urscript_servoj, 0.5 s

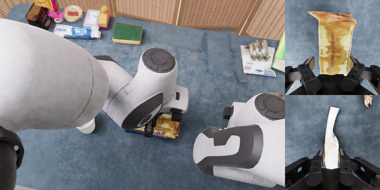R joints 10 3 -11 -165 1 166 -46, 342 -255 34, -3 0 -100, -1 -100 0, 28. L joints -35 13 1 -141 1 153 9, 397 -13 62, -1 2 -100, -100 -3 1, 71. Camera 99 -42 823, 45 8 -89, 18 -98 0
servoj([0.1787, 0.0585, -0.1834, -2.8721, 0.0252, 2.8989, -0.8094]) # right
rq_move(170) # right
servoj([-0.6082, 0.2229, 0.0236, -2.4637, 0.0098, 2.6623, 0.1563]) # left
rq_move(43) # left

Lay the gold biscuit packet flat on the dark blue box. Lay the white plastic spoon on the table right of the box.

servoj([0.1638, 0.1101, -0.1243, -2.8925, 0.1347, 3.0004, -0.8620]) # right
rq_move(254) # right
servoj([-0.6009, 0.2521, 0.0120, -2.4707, -0.0060, 2.7191, 0.1852]) # left
